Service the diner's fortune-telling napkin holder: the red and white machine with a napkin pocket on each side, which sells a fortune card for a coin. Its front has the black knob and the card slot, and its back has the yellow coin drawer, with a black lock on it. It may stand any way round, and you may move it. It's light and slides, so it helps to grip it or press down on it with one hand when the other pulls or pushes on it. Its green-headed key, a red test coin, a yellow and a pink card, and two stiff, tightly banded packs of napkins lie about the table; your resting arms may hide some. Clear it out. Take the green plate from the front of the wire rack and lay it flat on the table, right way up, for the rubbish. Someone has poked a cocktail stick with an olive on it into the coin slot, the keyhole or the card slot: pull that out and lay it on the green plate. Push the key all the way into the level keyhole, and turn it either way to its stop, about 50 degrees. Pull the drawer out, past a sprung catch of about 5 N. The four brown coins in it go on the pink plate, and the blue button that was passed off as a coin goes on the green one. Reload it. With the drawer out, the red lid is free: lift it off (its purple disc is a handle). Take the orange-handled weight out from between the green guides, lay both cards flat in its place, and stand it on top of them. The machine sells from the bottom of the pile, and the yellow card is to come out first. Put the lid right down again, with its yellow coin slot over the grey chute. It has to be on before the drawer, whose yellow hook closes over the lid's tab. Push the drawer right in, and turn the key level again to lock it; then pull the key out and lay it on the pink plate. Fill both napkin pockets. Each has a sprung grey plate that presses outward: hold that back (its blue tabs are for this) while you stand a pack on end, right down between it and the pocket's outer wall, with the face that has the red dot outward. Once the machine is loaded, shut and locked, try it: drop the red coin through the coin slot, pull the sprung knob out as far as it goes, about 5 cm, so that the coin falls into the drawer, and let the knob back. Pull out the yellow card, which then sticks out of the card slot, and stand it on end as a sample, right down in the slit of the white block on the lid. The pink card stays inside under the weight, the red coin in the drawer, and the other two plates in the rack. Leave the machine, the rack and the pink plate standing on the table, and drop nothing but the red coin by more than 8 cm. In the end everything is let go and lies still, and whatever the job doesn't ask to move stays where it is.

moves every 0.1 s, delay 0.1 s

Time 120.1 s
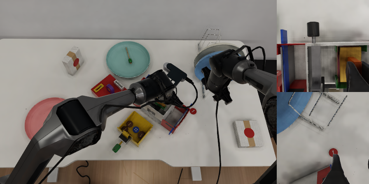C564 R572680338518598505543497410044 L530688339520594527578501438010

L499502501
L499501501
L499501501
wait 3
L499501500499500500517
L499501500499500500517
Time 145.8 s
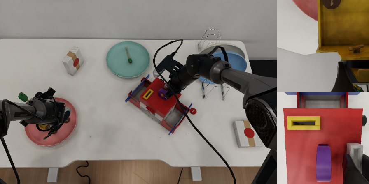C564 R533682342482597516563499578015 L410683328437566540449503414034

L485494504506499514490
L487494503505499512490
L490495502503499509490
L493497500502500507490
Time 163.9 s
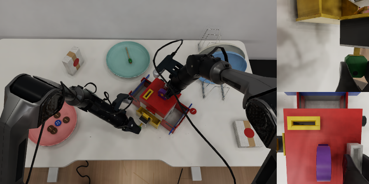C564 R533682342482597516563499578015 L505702311573563474550424458028

R500507500 L510497516499499500490
R500507500 L506498511
R499507500 L505498512
R499507500 L505498513
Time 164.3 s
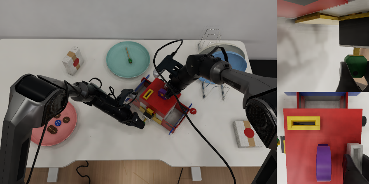C564 R533682342482597516563499578015 L508701314573562472549424458028

R500507500 L507498515
R499507500 L507498514500496500490
R500507500 L508498515501496500490
R499507499 L509497517501496500490
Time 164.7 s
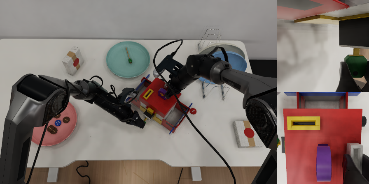C564 R533682343482597517563499578015 L509701315572562469548423459028

R499507499 L510497519502495500490
R499507498 L510497520502495499490
R499507498 L510497519503495499490
R498507497 L509497518503495499490
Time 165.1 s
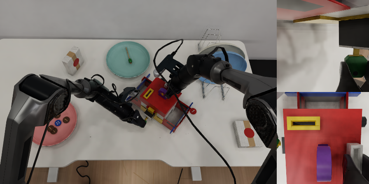C564 R533682343482597517563498578015 L510701316572561467548422459027

R498507497 L508497517503494500490
R498507497 L508497517503494500490
R497507496 L508497517503494500490
R497507496 L508497517503494500490
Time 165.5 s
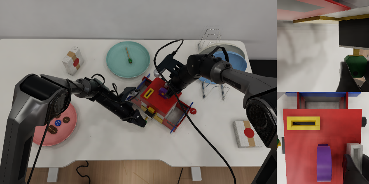C564 R533682343482597518563498578015 L510701316572561467548422459027

R498507496 L507497517503494500490
R497507496 L508497517504494499490
R497507496 L509496520504494499490
R497507496 L511496522504494500490
R498507496 L511496522503494500490
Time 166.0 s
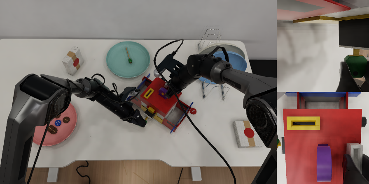C564 R534682343482597518563498578015 L510701316572561467547422459027

R497507496 L512496524504494499490
R496507495 L513495525504493499490
R496508495 L512495525504493499490
R495508494 L511495524505492499490
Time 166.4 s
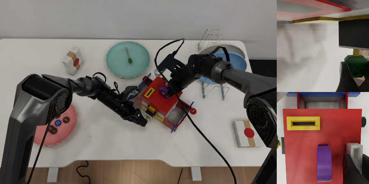C564 R534682344482597518563497578015 L510701316571561465547422460027

R494507494 L510496523505492499490
R494508494 L510496523505492499490
R494508494 L510496523505492500490
R494508493 L510496523505492500490
R494508494 L510496523505492499490
R494508494 L510495523505492499490
R494508494 L510496523505492499490
R497504497 L510496523505492499490
R500500501 L510496523505492499490
L510496523505492499490
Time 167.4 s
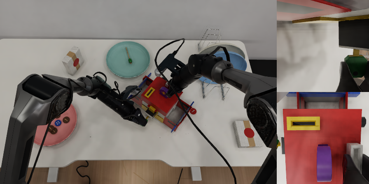C564 R535682344482597518563497578015 L511701317571561465547421460027

L509496522505492500490
R498502497497501501490 L508496521505492500490
R498502497497501501490 L508496520504492500490
R498501498 L507496520505493500490
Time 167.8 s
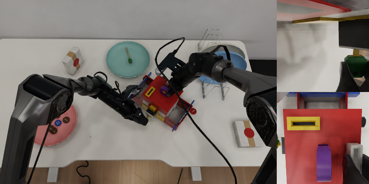C564 R535682345482597518562497578015 L511701317572561465547421460027

R498501498 L507496520505493500490
R498501498 L507496520505493500490
R497501497 L507496520505493500490
R498501497 L507496520505493500490
R498501498 L507496520505493499490
R498501497 L507496520505493500490
R498501497 L507496520504493500490
R498501497 L507496520504493500490
R498501497 L507496520505493499490
R497501497 L506496520505493499490
R497501497 L506496519505493500490
R497501497 L506496519504493500490
R497501497 L506496520504493500490
R498501497 L506496520504493500490
R497501497 L506496520505493499490
R497501497 L507496520505493499490
R498501497 L506496520505493500490
R497501497 L506496519504493500490
R497501497 L506496519504493500490
R498501497 L506496520504493500490
R498501497 L506496520505493499490
R497501497 L507496522510490504490
R497501497 L508497524515488509490
R497501497 L508498525519486513490
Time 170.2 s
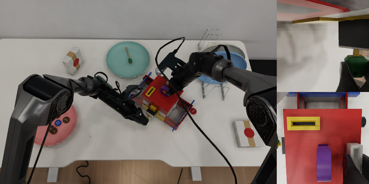C564 R535682345482597518562497579015 L512701318570565469551425458027

R497501497 L507498526520486515490
R496502496 L506497526520488516490
R496502495498502501490 L505496525520489516490
R496502495498502501490 L504497525519490516490
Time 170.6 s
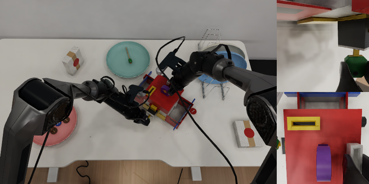C564 R535682346482597519561496579015 L512701318560578481562440450027

R496502495497502501490 L504497524519490516490
R496502495497502501490 L504496524519490515490
R496502495498502501490 L504496524520491515490
R496502495498502501490 L504497524520492514490
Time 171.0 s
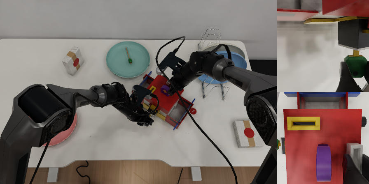C564 R536682346482597519561496579015 L512701318543590494573461444027

R496502495497502501490 L503497524520492514490
R496502495497502501490 L503497523519493513490
R496502495498502501490 L503497522519494512490
R496502495498502501490 L503496522518495511490
